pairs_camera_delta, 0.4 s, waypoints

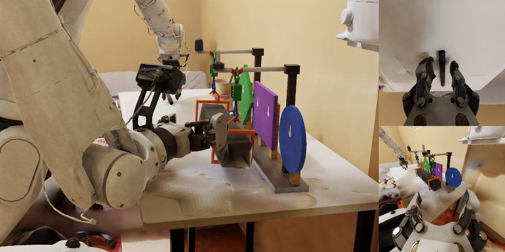R 20 -7 809, 55 -31 77, 83 15 -53, 100. L -74 -113 1805, 0 96 29, -99 4 -12, 38. Camera 445, 0 -96 -29

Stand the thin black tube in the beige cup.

R: position x=+0 y=+0 z=+0 rotation rx=+0.0 ry=+0.1 rz=+0.0 grip=-1 | L: position x=+0 y=+12 z=+4 rotation rx=+0.0 ry=+0.1 rz=+0.0 grip=+1
